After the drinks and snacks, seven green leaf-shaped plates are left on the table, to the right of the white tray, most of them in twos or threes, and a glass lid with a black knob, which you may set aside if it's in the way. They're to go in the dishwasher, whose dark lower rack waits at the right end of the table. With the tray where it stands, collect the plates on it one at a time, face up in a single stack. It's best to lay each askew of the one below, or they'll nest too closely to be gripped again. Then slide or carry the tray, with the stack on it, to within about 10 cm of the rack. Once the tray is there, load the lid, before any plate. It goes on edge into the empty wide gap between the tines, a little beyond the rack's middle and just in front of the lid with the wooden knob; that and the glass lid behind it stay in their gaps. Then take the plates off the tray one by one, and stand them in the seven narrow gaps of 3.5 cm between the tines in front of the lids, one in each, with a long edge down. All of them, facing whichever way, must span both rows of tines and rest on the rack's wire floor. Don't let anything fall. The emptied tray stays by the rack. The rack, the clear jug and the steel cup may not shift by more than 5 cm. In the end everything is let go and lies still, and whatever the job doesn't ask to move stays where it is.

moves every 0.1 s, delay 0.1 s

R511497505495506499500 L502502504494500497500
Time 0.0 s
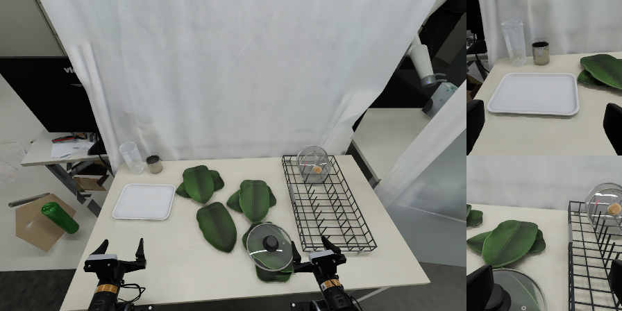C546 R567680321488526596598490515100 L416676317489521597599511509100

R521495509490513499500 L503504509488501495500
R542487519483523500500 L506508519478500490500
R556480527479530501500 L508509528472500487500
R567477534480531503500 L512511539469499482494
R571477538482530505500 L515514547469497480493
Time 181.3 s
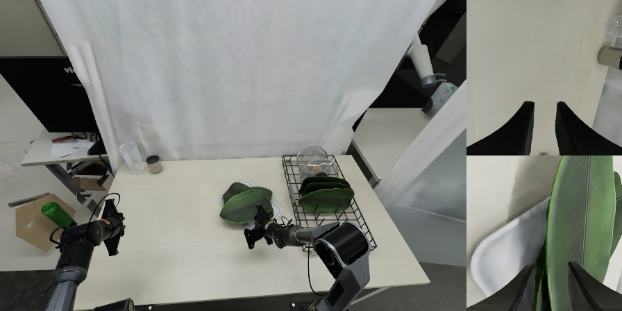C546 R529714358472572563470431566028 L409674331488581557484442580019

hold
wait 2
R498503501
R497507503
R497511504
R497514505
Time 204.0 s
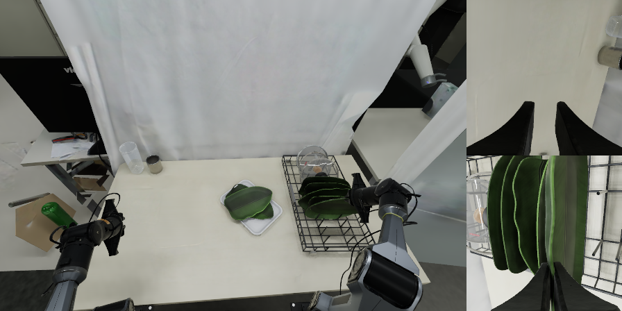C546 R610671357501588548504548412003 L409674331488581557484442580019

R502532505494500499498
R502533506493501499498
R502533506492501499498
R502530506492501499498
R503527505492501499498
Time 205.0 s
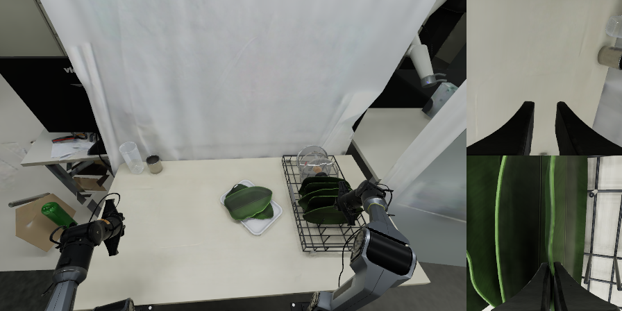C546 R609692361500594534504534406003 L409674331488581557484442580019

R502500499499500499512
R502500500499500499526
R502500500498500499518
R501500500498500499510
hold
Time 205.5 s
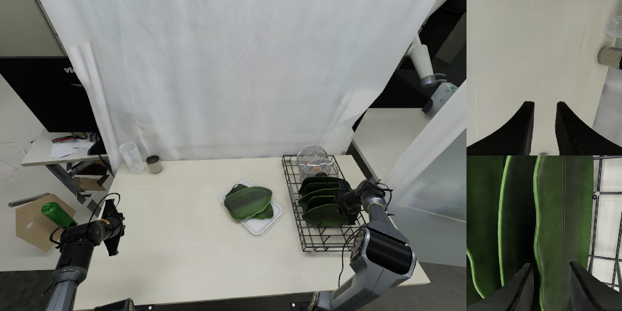C546 R610692362501594535505535406031 L409674331488581557484442580019

R500502498
R501502498
R501502498
R500502498
R500501498
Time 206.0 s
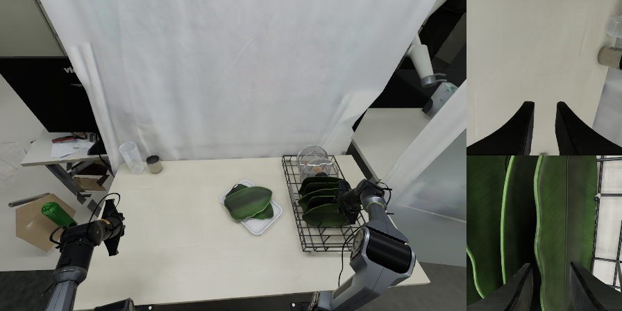C546 R610692362502594534505534406032 L409674331488581557484442580019

R499501498
hold
hold
hold
R500489500
R500478500
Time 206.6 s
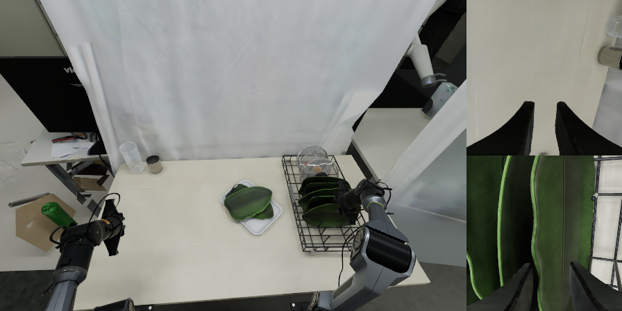C546 R610692362502594533505533406032 L409674331488581557484442580019

R493466498500491496500
R486458496500483490500
R476463497501470483500
R471472499501461478500
R468483500501456476500
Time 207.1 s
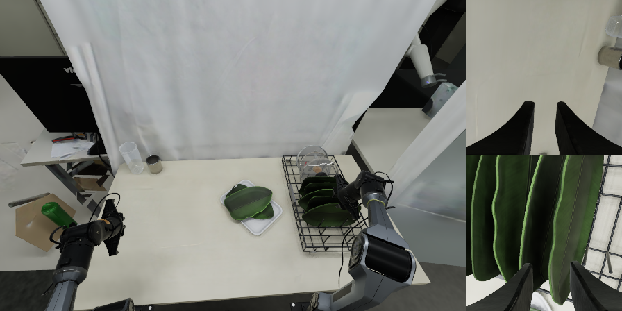C546 R603679362506594534533530411032 L409674331488581557484442580019

R467492500500455475500
R467496502502455475500
R468497504503455475500
R468498505504455475500
R468499505504455475500
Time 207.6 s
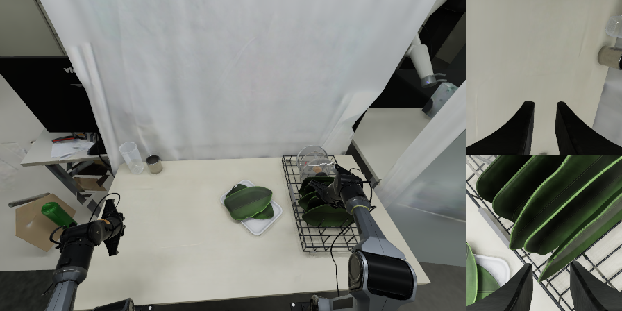C546 R589678361512591539586510450032 L409674331488581557484442580019

R468500505504455474500
R468501506504454474500
R467503506505454474500
R466505506505454475500
R464507505505455475495
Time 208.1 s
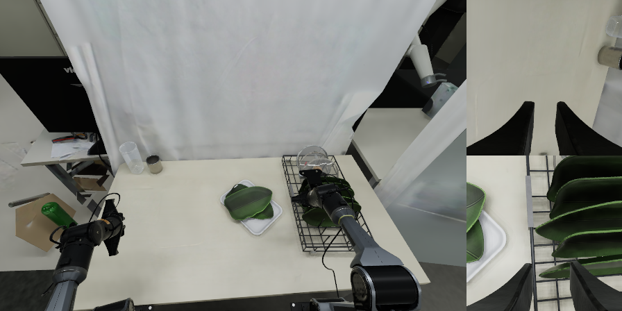C546 R577681362514586549598481505032 L409674331488581557484442580019

R464509505505455475495
R463512505505454476500
R462515505505454476500
R460519504505453477500
R460524504505453477500
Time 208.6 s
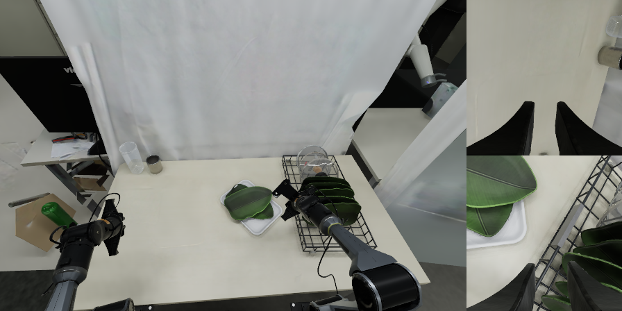C546 R561687363506579561561449561027 L409674331488581557484442580019

R459528503505453478500
R458530502505453479500
R455533502505452481500
R454535501505451482500
R455541503505454486500
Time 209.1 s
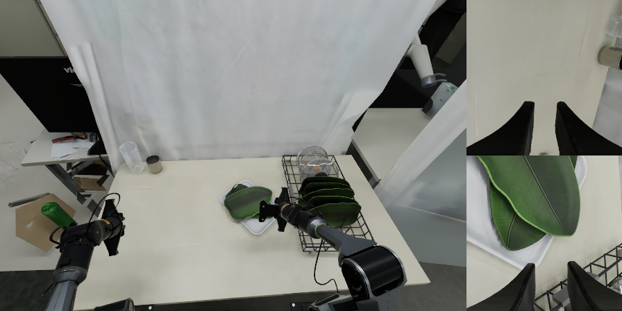C546 R545700365488577563496437577027 L409674331488581557484442580019

R457546504504458489500
R468543507502473495500
R480536511501486499500
R488524513501495502500
R492516513501498503500
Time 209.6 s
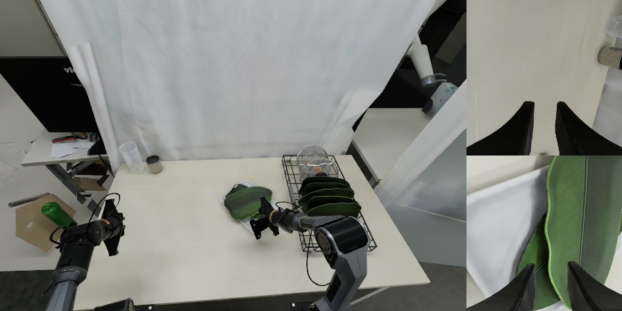C546 R535717366474580555461439570027 L409674331488581557484442580019

R495508510502499503500
R497501507502500503500
R498498505502501502500
R499496505
R499497504
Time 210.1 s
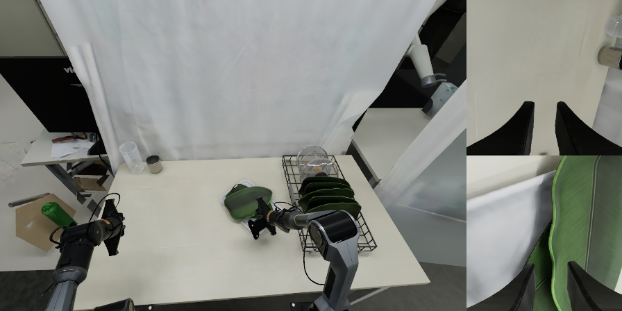C546 R533721368472579554461439569027 L409674331488581557484442580019

R500497503
R499498502
R499498502
hold
hold
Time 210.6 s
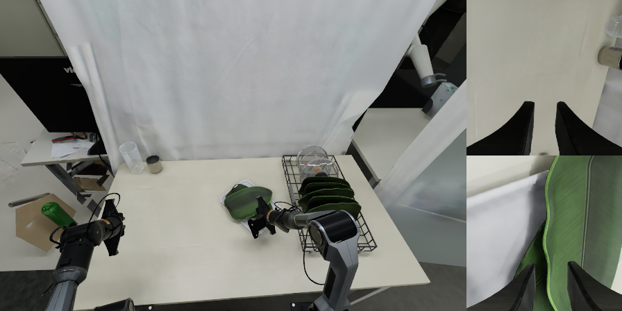C546 R532720368471578555462438568027 L409674331488581557484442580019

hold
R500504503
R500508505500499501500
R499512506
R498513506
R496510507
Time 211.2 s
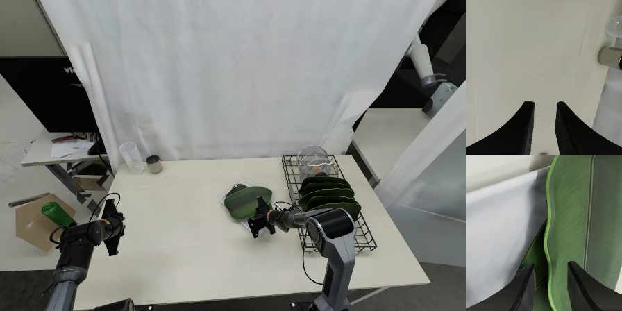C546 R532723370470578555462438568027 L409674331488581557484442580019

R495506509
R494503510
R494501509
R495501507
R496502505
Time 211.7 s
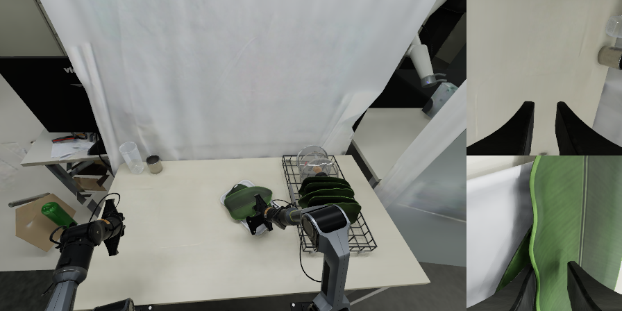C546 R530724374469577556463436567027 L409674331488581557484442580019

R497504502
R497504500
R498506498498499499473
R498508497498499499473
R498506498499500499486
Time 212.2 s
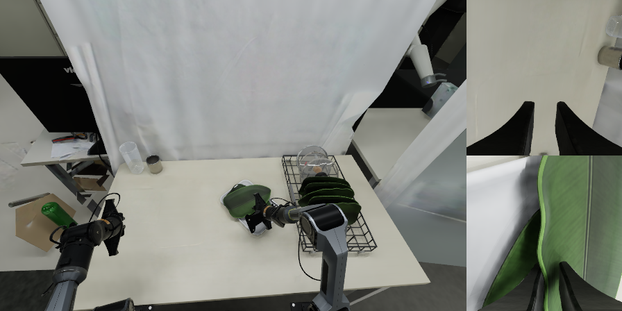C546 R529724377469577556463436567009 L409674331488581557484442580019

R500508495498500498492
R502506492497500497493
R502501491496500497493
R501492493497501497493
R500482495497502497493
